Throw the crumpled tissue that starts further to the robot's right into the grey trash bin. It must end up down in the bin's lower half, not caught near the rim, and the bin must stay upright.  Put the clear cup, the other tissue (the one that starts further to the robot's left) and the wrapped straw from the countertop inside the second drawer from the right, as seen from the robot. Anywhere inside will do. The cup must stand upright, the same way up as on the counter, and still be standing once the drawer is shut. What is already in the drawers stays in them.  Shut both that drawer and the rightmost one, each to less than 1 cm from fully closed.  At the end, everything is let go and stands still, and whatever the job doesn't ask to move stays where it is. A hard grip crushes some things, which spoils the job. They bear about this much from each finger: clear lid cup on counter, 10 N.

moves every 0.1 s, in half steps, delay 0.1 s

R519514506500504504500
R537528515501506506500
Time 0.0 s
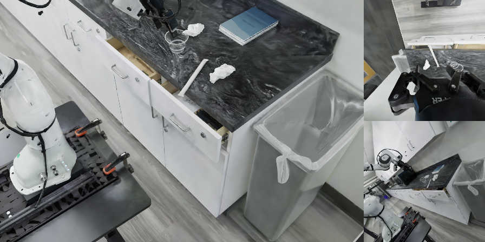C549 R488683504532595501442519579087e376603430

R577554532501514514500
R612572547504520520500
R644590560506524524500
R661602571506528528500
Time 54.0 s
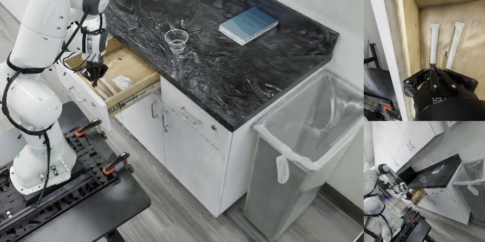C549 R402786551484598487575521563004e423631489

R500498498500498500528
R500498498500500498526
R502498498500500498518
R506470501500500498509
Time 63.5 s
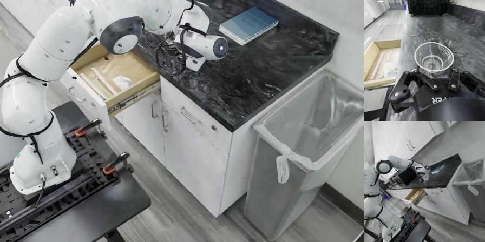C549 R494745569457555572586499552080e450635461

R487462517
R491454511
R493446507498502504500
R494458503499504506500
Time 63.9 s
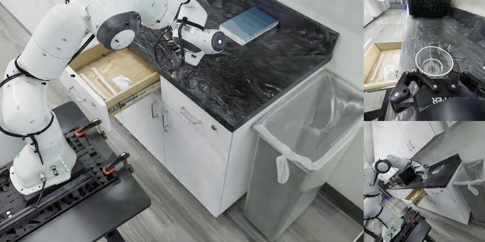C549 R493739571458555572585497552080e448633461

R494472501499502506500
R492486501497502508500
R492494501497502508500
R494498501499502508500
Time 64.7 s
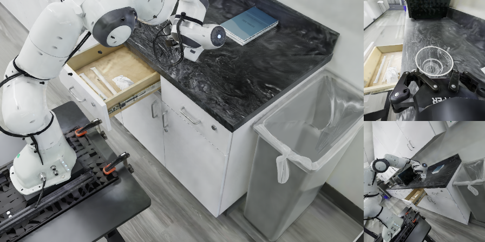C549 R492736572458555572586500551080e447630460

hold
hold
hold
hold
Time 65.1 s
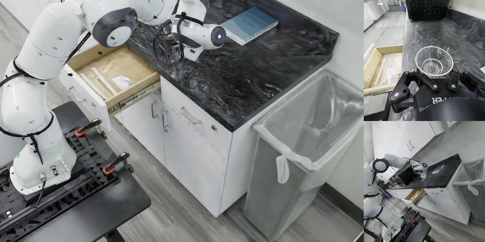C549 R493735571458554573587500550080e447630460

hold
hold
hold
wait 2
R476500500
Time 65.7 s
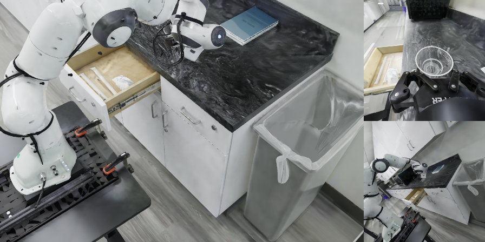C549 R492735571457554572586500551080e447630460

R452500498500502500500
R421496497500504500500
R403492492500508498500
R393486489501510494500
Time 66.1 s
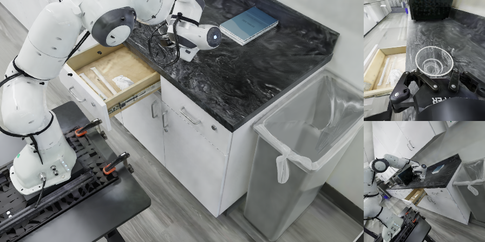C549 R483736572455553572586503551080e444628459

R388486481501512492500
R390486477499512490500
R391488473499512490500
R393488473499512490500
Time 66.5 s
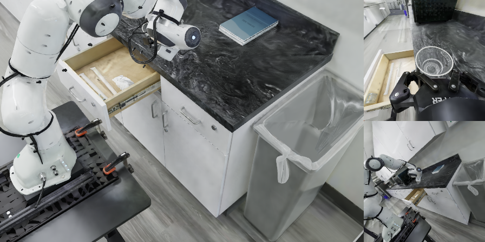C549 R466735572457552574588504548080e436620459

R393488473499512490500
R395488473499512490500
R397490473499512490500
R397490475499512490500
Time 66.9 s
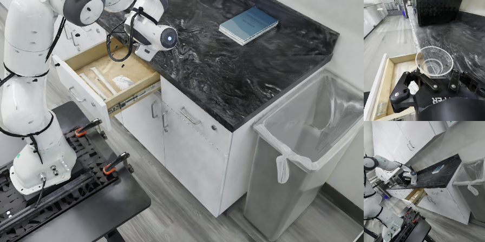C549 R448733571460552575589504545080e426614458

R398490477499512488500
R398494487497510488500
R399498495497510488500
R403504510497508488500
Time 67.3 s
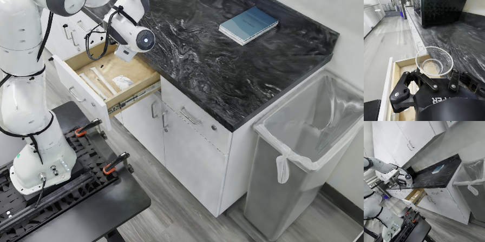C549 R431733570462552577591504542080e416609458

R406510524499508488500
R413520540499506490500
R420528553499506490500
R429542560499504492500
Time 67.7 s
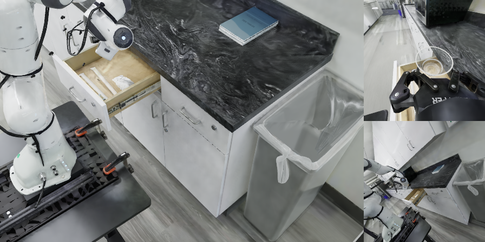C549 R416734574465554577592502540080e412609461

R436556572499504494500
R454576568
R469592561
R490610545
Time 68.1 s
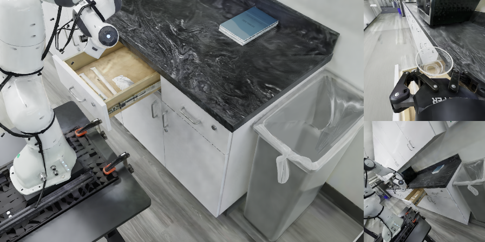C549 R405740581466553577591501540080e416613468

R503620534
R510624525498504496500
R510624521498504496500
R508620521
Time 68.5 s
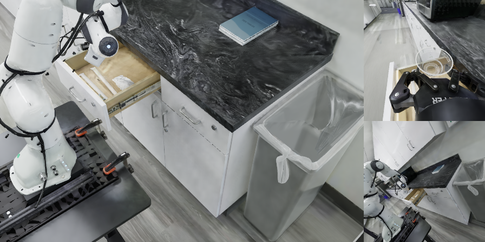C549 R405754583466554577592501540080e425623477

R504616522e536584571
R506608524e528580566
R508602525
R516584529499502494500
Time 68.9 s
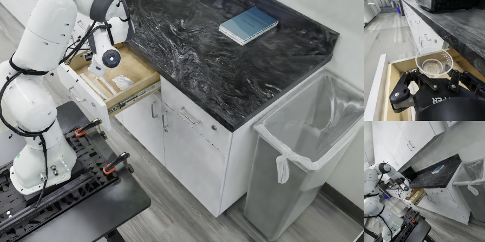C549 R405768584465553577592502540080e431632484

R525572534499504494500
R527562532499504494500
R522556526499502494500
R513554517499500494500
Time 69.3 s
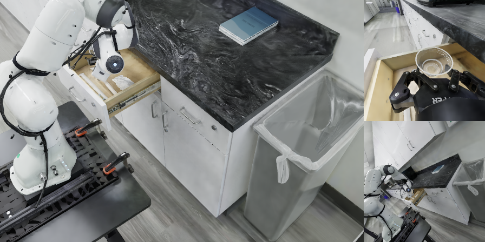C549 R408775588467553578592502538080e434639488

R509554507497500494500
R506550499497498494500
R507546493499498494500
R506536496499498494500
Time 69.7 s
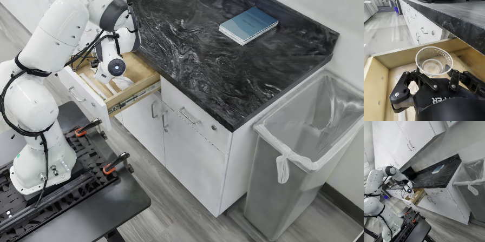C549 R409780588467553578593502538080e436642489

R504528498499498494500
R502522500499498494500
R502518502499498494500
R502518502499498494500
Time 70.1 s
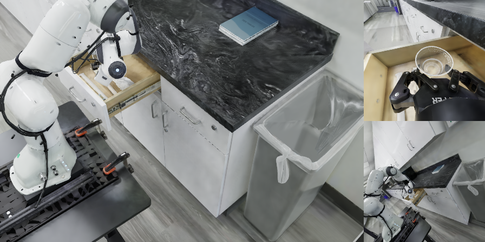C549 R409781587467553578593502537080e436644490

R502518502499498494500
R500518502
R500514502
R500510502
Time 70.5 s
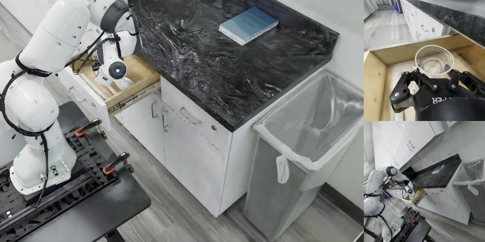C549 R409783587467554577592500539080e436644491

R500504502
hold
hold
R502496500
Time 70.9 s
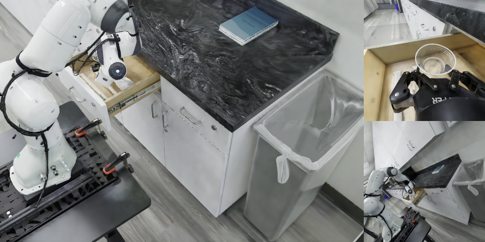C549 R409784587467554577592500539080e436645491

hold
hold
hold
hold
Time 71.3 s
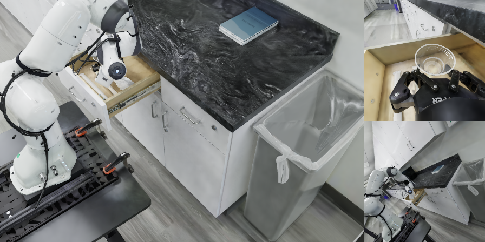C549 R409784587468554578592500538080e436645491

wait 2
R500498498500500500506
R500498498500500500506
R500498498500500500505
hold
R507488483
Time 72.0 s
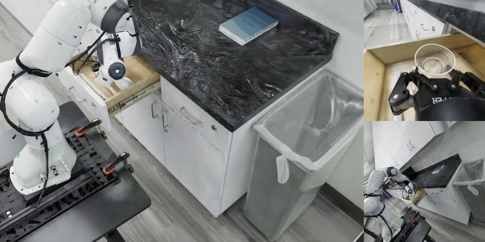C549 R409784587468554578592500538087e436644491

R513476469
R518466454
R523456442
R526442426
R525430416500496500500
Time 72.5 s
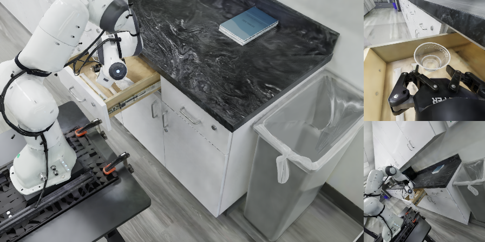C549 R413781582470556578593499537087e436640487

R511400419495490492500
R496372428489486485500
R468352436480474472500
R449344438471464460500
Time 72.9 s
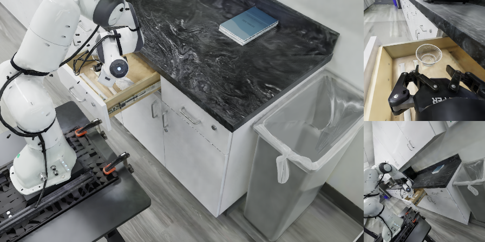C549 R416768574470559575591494541087e430628478

R428368430468450453500
R419398421468442449500
R414440411470434448500
R412470407472432450500
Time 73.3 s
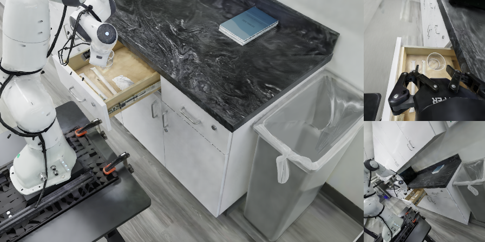C549 R403751567467576556571481567087e411613470

R414488407472430452500
R414494409472428452500
R414494411474428452500
R414492413474428452500
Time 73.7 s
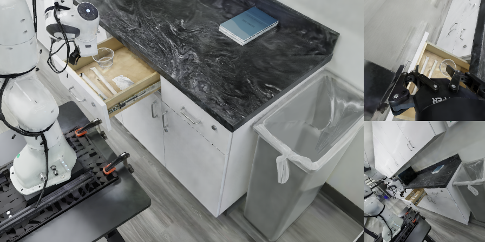C549 R389750556469589533535479591087e397607464

R412490413476428452500
R414490413474428452500
R420502414476428452500
R427516418476430452500
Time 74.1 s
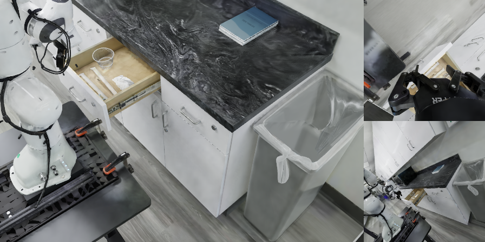C549 R374750546482598513492485599087e388605459

R446554432480434460500
R459588447483438467500
R479626470489448483500
R485660483490456495500e596584681
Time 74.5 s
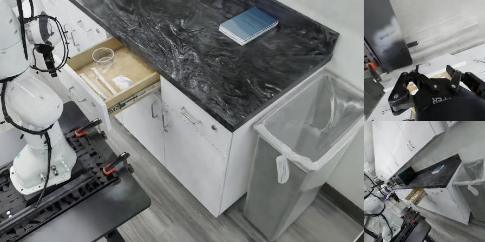C549 R368756537502600504459497591087e389607463

R486684499492460503500e579610702
R486700503491464507500
R489688507491470507500
R491670515494474504500
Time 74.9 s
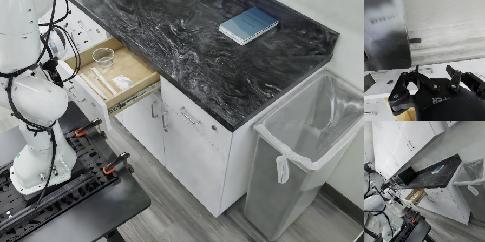C549 R368779535501600501442499581087e396617483

R500624524496480502500
R509586531500486500500
R517550537502492500500
R525528538
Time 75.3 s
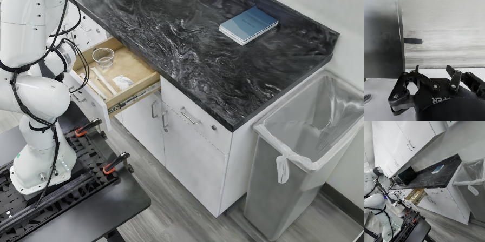C549 R369793538500600499436501577087e397629496

R529516536
R531514531
R550514542502494498500
R567514555502494496500e535522511
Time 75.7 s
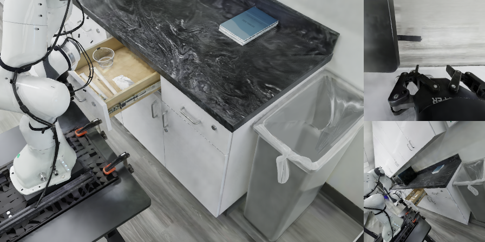C549 R372793542500600501436499577087e399630498

R589514573503496494500
R602514586503496492500
R610514591505496490500
R612512593505496490500
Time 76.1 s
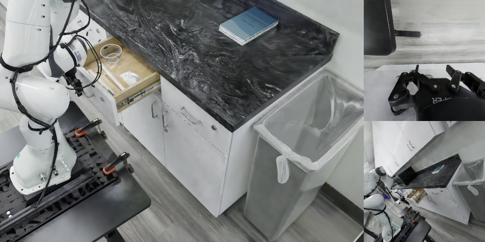C549 R383793552502600504436499577087e404632498

R612512593505496490500
R612512593503496490500
R610514591503496490500
R610514591503494490500
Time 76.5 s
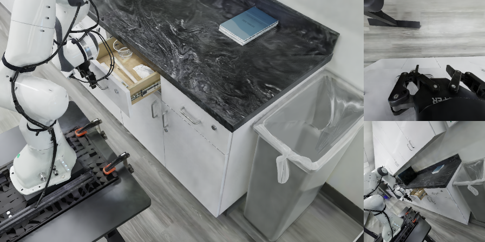C549 R397793564506600507436498577087e409635499

R608514591503494490500
R608514591503496490500
R602514586503496492500
R597514582503496492500
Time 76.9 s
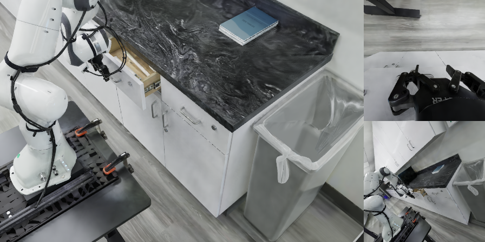C549 R410793575510599510436499577087e413639500

R582514569501496494500
R571514558499496494500
R561512551
R558510549
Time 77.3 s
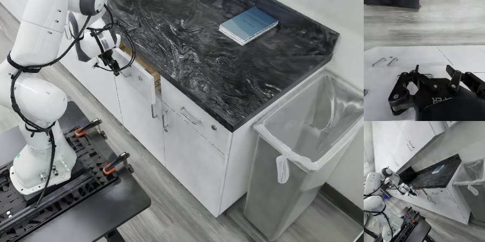C549 R418793582512599511436499577087e417642501

R550510542
R543510536
R534510527
R524510520
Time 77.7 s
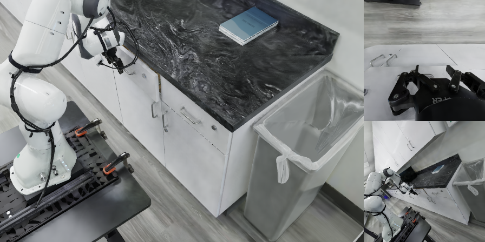C549 R422793586513598512436499576087e418644502

R517510513
R512514505
R506516499
R502516496
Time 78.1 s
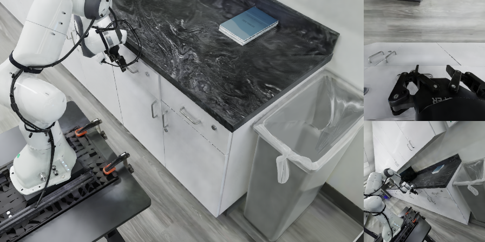C549 R425793588513598512435500576087e419645502

R500510496
R498504498
hold
R500496500
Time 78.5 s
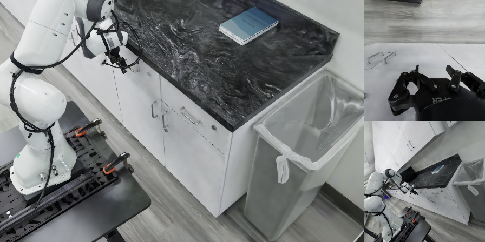C549 R424795587513599511435500576087e420647502

R502494498
R502496498
R502496498
R502496498
R502496498
R502496498
R502496498
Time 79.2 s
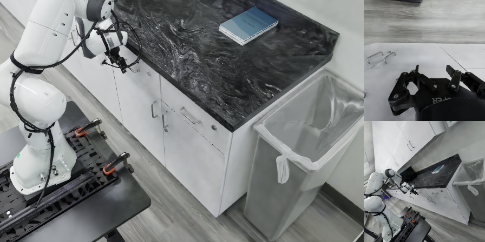C549 R424794588513599511434500575087e420647502

R487486485
R471474470
R449444448
R432414428
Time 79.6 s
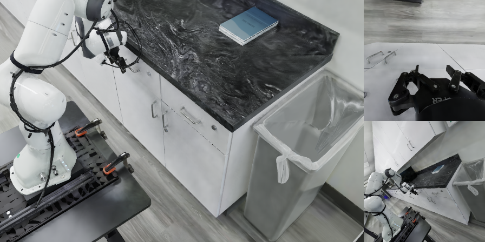C549 R423793586513599511433500574087e419644501

R437378423
R451352422
R470356428
R484372431500508500500
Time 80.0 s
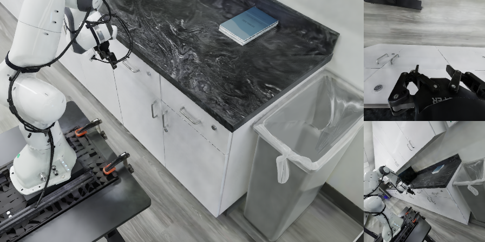C549 R414777580513598512433500574087e415632494

R491416443498506502500
R492454455
R493482466
R492498477
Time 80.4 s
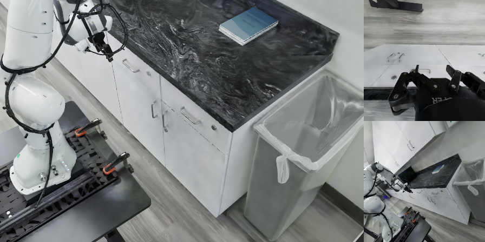C549 R414766574515598512434500575087e412622485

R491500485
R491498491
R494496495
R496494496
